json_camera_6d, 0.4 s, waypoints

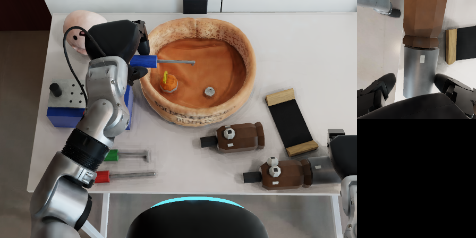R 288 92 844, 7 37 93, -16 -91 38, 61, tips -18 48 129, -20 119 126, -50 44 58. L -64 -103 833, 36 25 90, 13 -97 22, 21, tips 8 70 122, 10 97 128, 46 41 54. Camera 849, -3 -40 -92
{"right": {"position": [0.288, 0.092, 0.844], "rotation": [-0.986, 0.170, 0.001, -0.157, -0.913, 0.377], "gripper": 0.061, "thumb": [-0.018, 0.048, 0.129], "index": [-0.020, 0.119, 0.126], "middle": [-0.050, 0.044, 0.058]}, "left": {"position": [-0.064, -0.103, 0.833], "rotation": [-0.925, -0.034, 0.378, 0.127, -0.967, 0.222], "gripper": 0.021, "thumb": [0.008, 0.070, 0.122], "index": [0.010, 0.097, 0.128], "middle": [0.046, 0.041, 0.054]}}

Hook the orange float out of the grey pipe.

{"right": {"position": [0.280, 0.074, 0.809], "rotation": [-0.986, 0.164, 0.003, -0.152, -0.921, 0.360], "gripper": 0.069, "thumb": [-0.018, 0.048, 0.129], "index": [-0.020, 0.119, 0.126], "middle": [-0.050, 0.044, 0.058]}, "left": {"position": [-0.064, -0.102, 0.833], "rotation": [-0.925, -0.035, 0.379, 0.127, -0.967, 0.222], "gripper": 0.007, "thumb": [0.008, 0.070, 0.122], "index": [0.010, 0.098, 0.129], "middle": [0.046, 0.041, 0.054]}}
